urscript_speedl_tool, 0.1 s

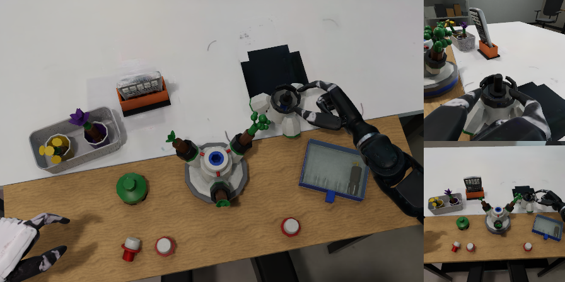R 182 898 423, -94 26 23, 24 -1 97, 38, tips 1 90 169, 0 146 180, -12 94 122, -29 102 125, -46 105 121. L -248 797 125, 72 66 22, 12 -44 89, 38, tips -3 102 158, -3 163 162, 11 110 106, 31 106 108, 49 108 108. Camera 1005, 0 94 35, 100 0 0

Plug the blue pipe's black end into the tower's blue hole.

speedl(in_tool([0.000, 0.000, 0.000, 0.00, 0.00, 0.00]), a=5) # right
rq_move(158) # right
set_thumb([0.000, 0.000, 0.000]) # right
set_index([0.000, 0.000, 0.000]) # right
set_middle([0.000, 0.000, 0.000]) # right
set_ring([0.000, 0.000, 0.000]) # right
set_little([0.000, 0.000, 0.000]) # right
speedl(in_tool([-0.015, -0.012, -0.022, -0.07, -0.07, 0.03]), a=5) # left
rq_move(133) # left
set_thumb([0.000, 0.000, 0.000]) # left
set_index([0.000, 0.000, 0.000]) # left
set_middle([0.000, 0.000, 0.000]) # left
set_ring([0.000, 0.000, 0.000]) # left
set_little([0.000, 0.000, 0.000]) # left
